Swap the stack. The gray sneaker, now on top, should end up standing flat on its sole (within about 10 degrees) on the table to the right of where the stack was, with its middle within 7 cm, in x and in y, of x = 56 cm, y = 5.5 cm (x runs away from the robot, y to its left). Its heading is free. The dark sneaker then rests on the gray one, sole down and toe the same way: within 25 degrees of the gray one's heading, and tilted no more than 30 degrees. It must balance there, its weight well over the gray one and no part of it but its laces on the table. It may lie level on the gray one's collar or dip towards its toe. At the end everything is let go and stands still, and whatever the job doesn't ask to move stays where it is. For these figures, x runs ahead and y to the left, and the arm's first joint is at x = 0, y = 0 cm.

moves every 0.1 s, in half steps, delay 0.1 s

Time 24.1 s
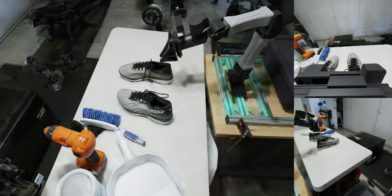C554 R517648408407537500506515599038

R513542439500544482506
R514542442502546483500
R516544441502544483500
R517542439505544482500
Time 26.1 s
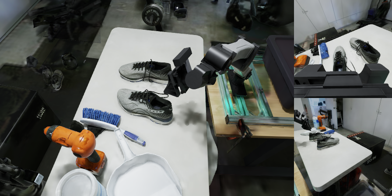C554 R522653371425554539554515583044

R506528501512504495500
R504528500511502496500
R502520496508502497500
R500520496507502499500
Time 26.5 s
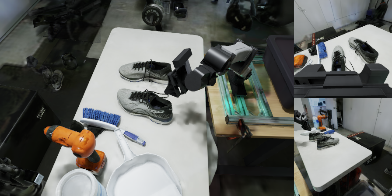C554 R523655372427554542556511582044

R496506494
R497504496
R498504499
R497504501
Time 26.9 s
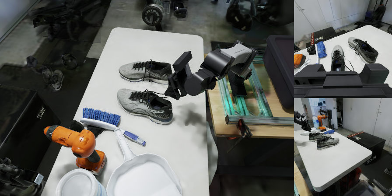C554 R524656371427553544556509582044

R498504499
R498504499
hold
hold
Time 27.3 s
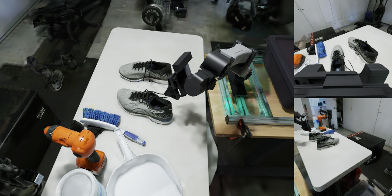C554 R524656372428553544556509582044

hold
hold
R498496499
R498496499
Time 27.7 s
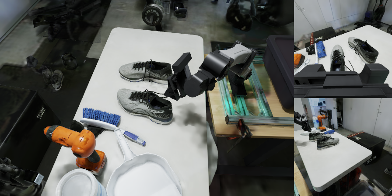C554 R523657371428553544556509582044

hold
R488516505499500497500
R477534511
R467556512501502494500
R460546518
